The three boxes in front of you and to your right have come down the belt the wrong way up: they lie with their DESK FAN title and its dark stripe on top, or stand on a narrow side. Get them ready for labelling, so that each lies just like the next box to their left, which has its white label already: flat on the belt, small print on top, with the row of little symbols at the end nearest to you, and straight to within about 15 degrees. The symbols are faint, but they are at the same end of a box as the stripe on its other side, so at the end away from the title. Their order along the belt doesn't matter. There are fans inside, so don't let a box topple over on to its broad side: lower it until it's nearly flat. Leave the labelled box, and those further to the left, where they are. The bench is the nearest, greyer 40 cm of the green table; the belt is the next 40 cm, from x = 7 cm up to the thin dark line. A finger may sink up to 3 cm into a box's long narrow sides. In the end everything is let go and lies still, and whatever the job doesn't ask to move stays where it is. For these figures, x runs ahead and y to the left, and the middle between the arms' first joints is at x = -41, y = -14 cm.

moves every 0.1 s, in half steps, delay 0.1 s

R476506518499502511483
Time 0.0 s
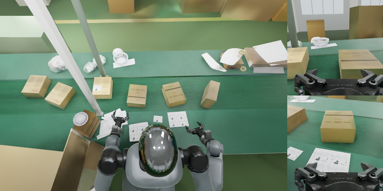C560 R598799353476558578596500529103e595758208 L456795382511526596599503488102e432772219

R453512536501502522483
R444512540502502525488e518524528
R447516539502502525480e525518527
R442518540500500524482
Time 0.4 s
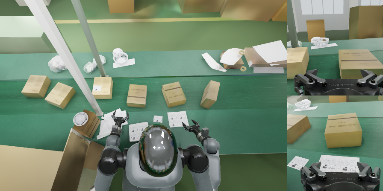C560 R591800358471555579596511527087e595762211 L456795382511526596599503488102e432772219

R447516539501502522488
R446512541502502525480e512524532
R443516542501502527483e523520532
R448520538499500522488
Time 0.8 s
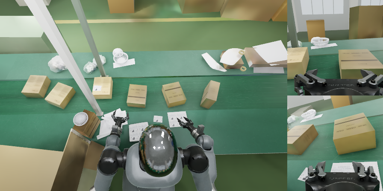C560 R578803368462547580592530526061e597769218 L456795382511526596599503488102e432772219

R445516539500502524480
R443514542501502527482e506526536
R447514539500502524488e522516534
R448518538496500523487
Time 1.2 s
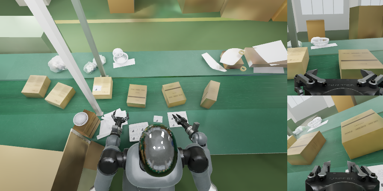C560 R568805375456540580586544525040e597774224 L456795382511526596599503488102e432772219

R442514541496502527489
R453510536498502523492e506520536
R451510535496502524500e520514538
R448512538492500527500
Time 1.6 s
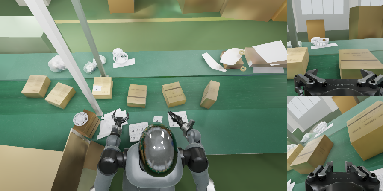C560 R557808383450532580576561523028e597780233 L456795382511526596599503488102e432772219

R458506529495500520500
R459506532495500522500e507516538
R448506538491500529500e510518546
R461508528494500519500
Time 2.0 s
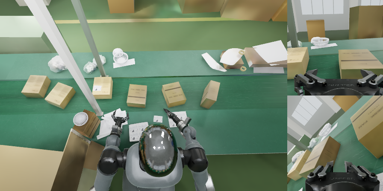C560 R547809390445526579564575520027e597784241 L456795382511526596599503488102e432772219

R461508528494500519500
R449508539491502529500e498518548
R460504530495502522500e521506540
R460510526494498517500
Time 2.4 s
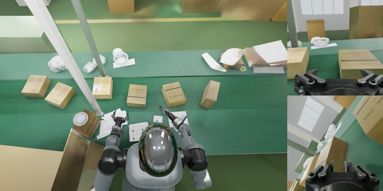C560 R538810397441520579550585515027e596787249 L456795382511526596599503488102e432772219

R450508537490500526500
R460504530493500521500
R458506529495500522500e507508543
R449508539491502529500e508508554
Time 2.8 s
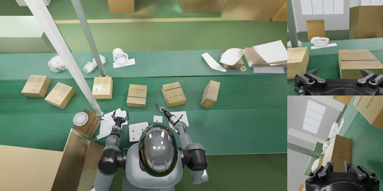C560 R530810403439515578536593511027e593790256 L456795382511526596599503488102e432772219

R458512525494498519500
R462508526494500517500
R462506531493500521500
R456502528495500522500e495506544
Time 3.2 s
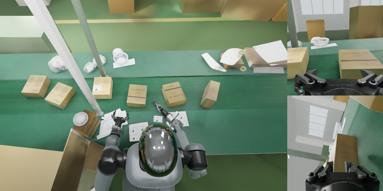C560 R522812409437508577521598506027e592792264 L456795382511526596599503488102e432772219

R476504518497500512500e521498531
R480508511497498507500
R480504515497500512500
R478502514497500512500
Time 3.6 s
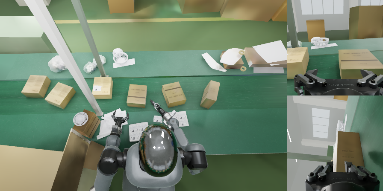C560 R517812413437504577511599503027e592793270 L456795382511526596599503488102e432772219

R482502511496500509500e511498525
R487500509497500507500e520496524
R488504508
R488504508500500504500
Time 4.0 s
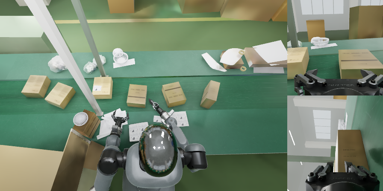C560 R514813415437502577504600501027e592793274 L456795382511526596599503488102e432772219

R490500508499500506500
R488502508498500505500e506498516
R493500506e515496516
R495500502
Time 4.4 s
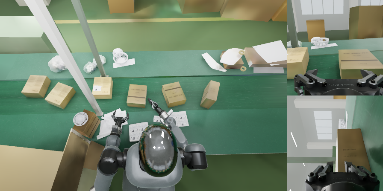C560 R512813417437500578501600500027e591793276 L456795382511526596599503488102e432772219

hold
hold
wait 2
R486500516
R472500533
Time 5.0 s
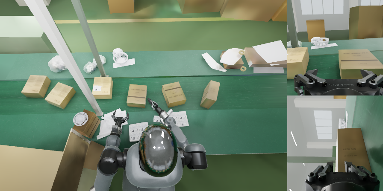C560 R511813417437500577501600500027e592793278 L456795382511526596599503488102e432772219

R462498540
R464500541
R467502540e491496553
R468502536e498492552
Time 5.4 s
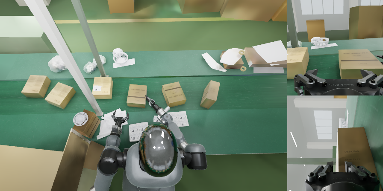C560 R505813425437500578500600500027e587793285 L456795382511526596599503488102e432772219

R476502524
R491502511499498502473
R497500503499500502473
R500500500500500500483
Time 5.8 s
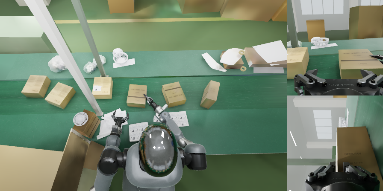C560 R501813429436501577501600500015e587792292 L456795382511526596599503488102e432772219

R498494499502500501488
R498494499502500501489
R497494501502500501488
R497480501
R497466501
R498456499e524494504
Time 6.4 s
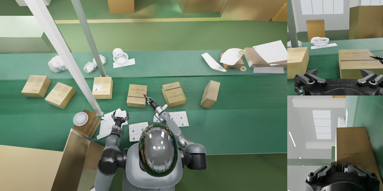C560 R501814429437501577501600499012e587792292 L456795382511526596599503488102e432772219

R501452503e527492508
R499466502
R497478501
R499488502
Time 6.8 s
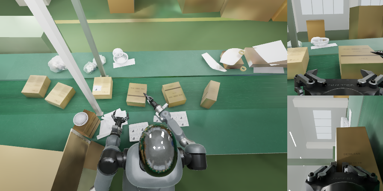C560 R501807429437501577501600500012e590791292 L456795382511526596599503488102e432772219

R501490503
R501490503
R499490502
R499492502
R501494503
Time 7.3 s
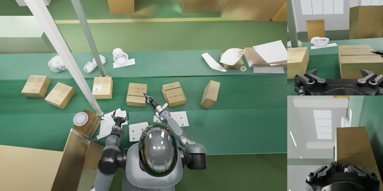C560 R501807429437501577501600500012e590791292 L456795382511526596599503488102e432772219

R499496502
hold
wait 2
R488478501498500486490 L508506510502502514500
R476458504496500470490 L517512521505504528500
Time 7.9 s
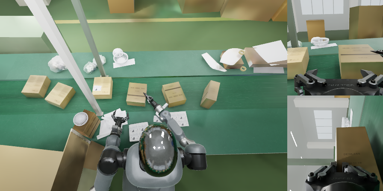C560 R501806429437500577501600500012e590791292 L456795382511526596599503488102e432772219

R468434507500500467490 L524516524505504533500
R469434510500500467490 L522518523505504533500
R473446516498500466490e509480557 L524518524506504531500
R476450524498498466490e505474571 L521520525507504534500
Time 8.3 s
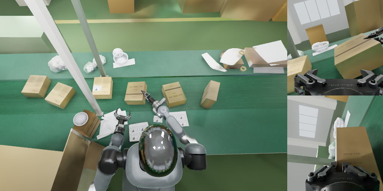C560 R496799431440519577524597495012e592790297 L460797386508524597596526486102e429775225

R479452528498498466490 L524520524505504533500e479516541
R480456528498500466490 L521520525505504533500
R484468517500500480490 L522518528507504534500
R492484507e511484525 L522522528507504534500
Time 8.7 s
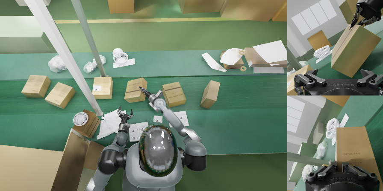C560 R491790436446536576548587493012e591784312 L465800392504520598584553486102e425779234

R504506502e521488512 L522524528507504532500
R506508501 L521524531507502532500
R505504502 L520524529508502530500
R504504502 L517520525506502525500
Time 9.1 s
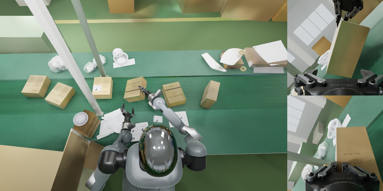C560 R491789437447537576550587493012e592782315 L469803398502514599568572489102e425783243

R504504502e516490509 L513520519504500520500e517514521
R504502502e517488510 L508510512504500511500e519510506
L507510508501500507500
L507508510502500510500
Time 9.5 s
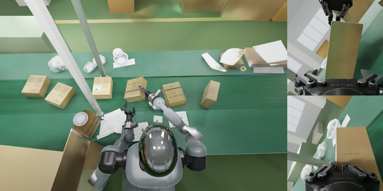C560 R491789437447537577550586493012e593781316 L471806402501511599559580491102e427785247

L508508510502500510500
L507510510502500510500
Re516488509 L507506510502500510500
Re516488509 L507506510502500510500e515508505
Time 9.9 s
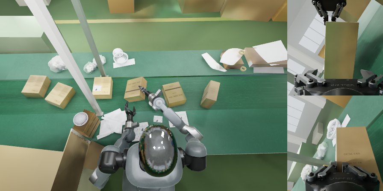C560 R491789437447537577550586493012e594781316 L472807404500509600553584492102e428786250

L507506510503502508500e517508501
L502506505
L497504503
hold
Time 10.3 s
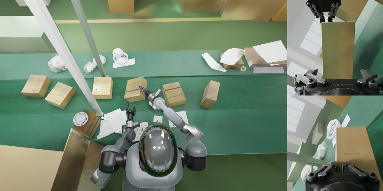C560 R491789437447537577550586493012e595780317 L473808405500508600549587493102e430787250

hold
hold
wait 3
L498500528
L499500555497502501500
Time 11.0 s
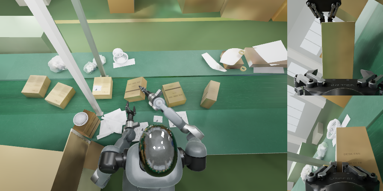C560 R491789437447537577550586493012e595780318 L473808405500508600549587493102e430787250

L498500563
L496504551
L500508539
L499506522
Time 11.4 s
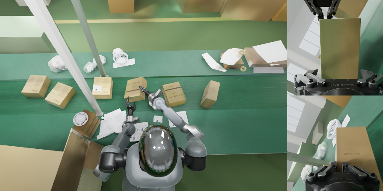C560 R491789437447537577550586493012e595780318 L473808416501508600549587492102e431790260

L498504519
L500506520
L501502522
L501504516
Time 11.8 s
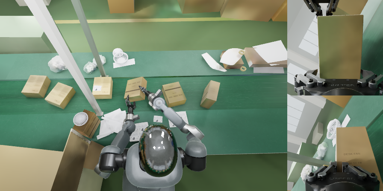C560 R491789437447537577550586493012e595780318 L473808422501508600548587492102e433791264

L500504513
L500504513
L500504515
L500504513
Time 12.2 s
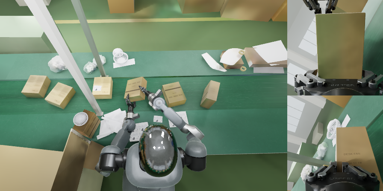C560 R491789437447537577550586493012e595780318 L473809425501509600548587492102e433791267

L499502506498500499460
L500502500499500497460
L500500500501500498460
R499502497500500500491 L500498500502500501460
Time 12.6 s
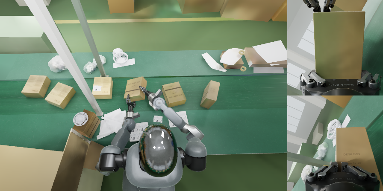C560 R491789437447536577550586493009e595780318 L473810426501509600549587491088e434791268

R499502497500500500491 L500498500500500500460
R498502499500500500491 L500498500500500500460
R498502499
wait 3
R500502500500500500518
R500502500500500500518
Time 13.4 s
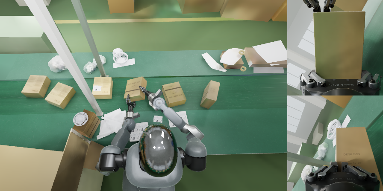C560 R491789437447536577550586493011e595780318 L473810426501509600549587491089e434791268

R500502500500500500514 L503498499500500500460
R501504498498500499505 L500496500502500501460
R503504499 L501494503503500499460
L499494502
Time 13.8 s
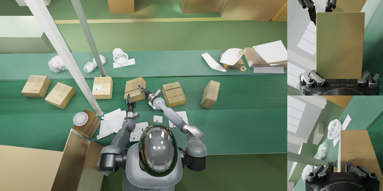C560 R491788437447536577550587493026e595780317 L473810426501510600549587491089e434791268

hold
R517490477
R533478456
R526484468
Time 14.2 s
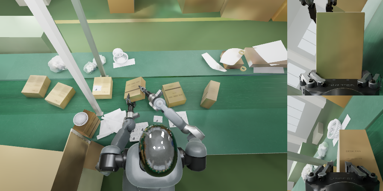C560 R493787434447537577550586493026e597780316 L473810426501509600549587491089e434791268

R531484470501500503500
R546482462
R538488474
R542494484502500505500 L500500500499500488490
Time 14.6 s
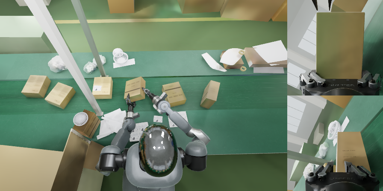C560 R500784428447536577549587493026e605780309 L473810426501509600549587492089e434791268

R560500484500502509500e537502449 L500500500497498477490e503502497
R572508487500504504500e537502447 L501498498499496478490e503500499
R564506490501502507500 L503496499500498480490
R570510492500502509500 L504498500499500478490
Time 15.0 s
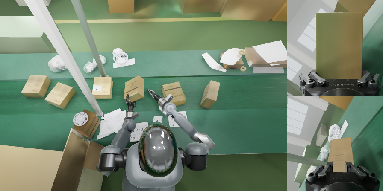C560 R511783425446532578544589494026e612779301 L473810426501510600561579492089e435792268

R579516496501504507500 L503498499498498475490
R552512497 L503500499499498484490
R550512496500502504500 L504498500500498487490e489498504
R562510495500502509500 L503500499498498479490e487496505
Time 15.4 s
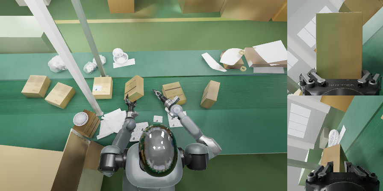C560 R523784424445528579539592495026e620777293 L473810426500511599573568492089e438792267

R581518495500504509500e528490449 L502496501499500478490
R554516496e512498464 L502494501500500487490
R554516498500502504500 L501498498500498487490
R563510496501502507500 L505500498498498479490
